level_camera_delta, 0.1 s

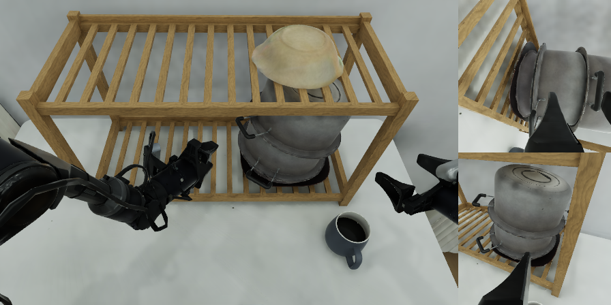R 331 468 320, -40 34 85, 90 0 43, 96. L -41 543 408, 53 33 78, 23 -94 24, 49. Camera 742, 1 79 61, 100 -1 0

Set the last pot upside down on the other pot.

R500500500500500500501 L489480481498493499505
